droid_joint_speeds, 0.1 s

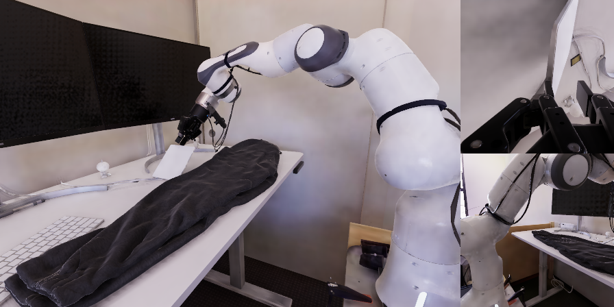R joints -42 38 28 -74 26 117 -30, 758 -159 123, 35 55 -76, -10 83 55, 31. Camera 148 534 297, 47 -85 -25, -88 -47 -4

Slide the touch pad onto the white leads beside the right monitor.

[-0.14, 0.33, 0.15, 0.30, 0.33, -0.35, 0.11, 0.70]
